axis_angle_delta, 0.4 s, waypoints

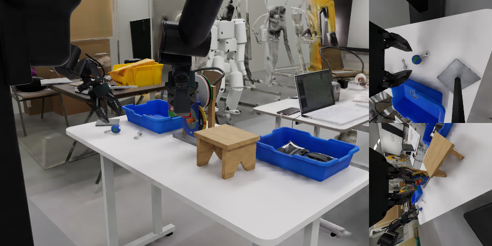R 348 -165 242, 50 58 -64, -75 66 0, 39. L 386 341 70, 26 -35 -90, 96 13 23, 67. Camera -436 -1059 540, 64 71 -30, 75 -67 -1

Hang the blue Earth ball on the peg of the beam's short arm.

right position: 0.0 0.0 0.0; gripper: 4.0
left position: -0.4 1.4 -0.7; rotation: -0.53 0.49 0.69 4.7; gripper: 6.8
